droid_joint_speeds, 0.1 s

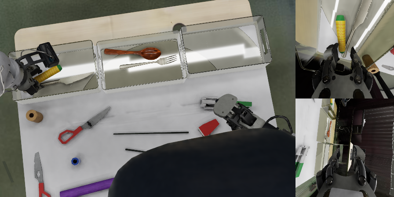R joints -35 -6 -25 -128 -137 31 19, 277 -154 261, 69 68 -24, 23 11 97, 36. L joints 21 -56 16 -44 40 -41 -19, 462 338 38, 6 -16 -98, -93 -37 0, 34. Camera 187 34 1117, 16 -2 -99, -15 -99 0

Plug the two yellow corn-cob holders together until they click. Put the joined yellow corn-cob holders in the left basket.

[0.00, 0.00, 0.00, 0.00, 0.00, 0.00, 0.00, 0.70, -0.36, 0.75, -0.10, -1.24, -0.32, 0.20, -0.56, 0.64]
